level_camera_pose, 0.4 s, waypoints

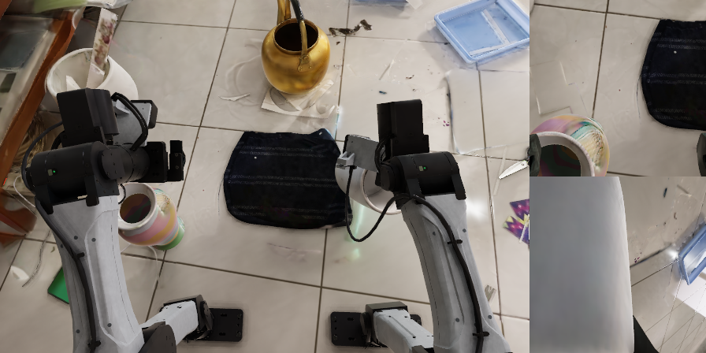R 220 612 309, 29 79 54, 15 -59 79, 12. L -242 547 284, 3 86 51, 100 -1 -3, 98. Camera 861, -6 91 40, 100 7 0
R555653327529579554515441579012 L440637321503586551600499497098

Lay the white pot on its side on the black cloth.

R544647330523559577534420550000
